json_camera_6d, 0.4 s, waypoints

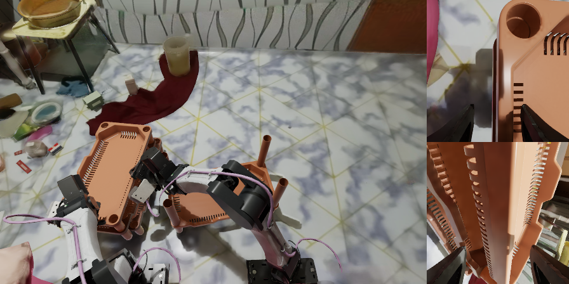R -263 120 918, -73 9 68, -60 -55 -58, 57. L -414 254 820, -45 41 80, 11 -86 50, 42. Camera 1061, -2 -56 -83
{"right": {"position": [-0.263, 0.120, 0.918], "rotation": [-0.324, 0.831, -0.452, -0.603, -0.550, -0.578], "gripper": 0.057}, "left": {"position": [-0.414, 0.254, 0.820], "rotation": [-0.889, -0.312, -0.336, 0.111, -0.857, 0.503], "gripper": 0.042}}

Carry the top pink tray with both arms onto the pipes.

{"right": {"position": [-0.281, 0.119, 0.927], "rotation": [-0.327, 0.831, -0.450, -0.595, -0.551, -0.585], "gripper": 0.056}, "left": {"position": [-0.426, 0.257, 0.838], "rotation": [-0.884, -0.318, -0.342, 0.121, -0.863, 0.491], "gripper": 0.041}}
